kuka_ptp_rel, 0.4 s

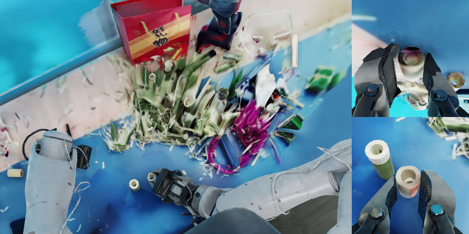R joints -43 -47 -8 -107 -32 40 -8, 376 -16 64, 75 52 -40, 57 -82 0, 23. L joints 7 -88 46 -27 81 -44 0, 608 237 16, 34 25 -91, -77 63 -11, 23. Camera 188 20 1246, 26 -15 -96, -49 -87 0

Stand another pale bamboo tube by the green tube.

R: PTP_REL {A1 -0.83, A2 -0.90, A3 -0.11, A4 1.79, A5 0.08, A6 -0.36, A7 -1.11}
R: GRIP(0.0)
L: PTP_REL {A1 -4.79, A2 3.77, A3 -1.68, A4 -9.21, A5 -2.23, A6 -1.21, A7 -4.45}
L: GRIP(0.0)
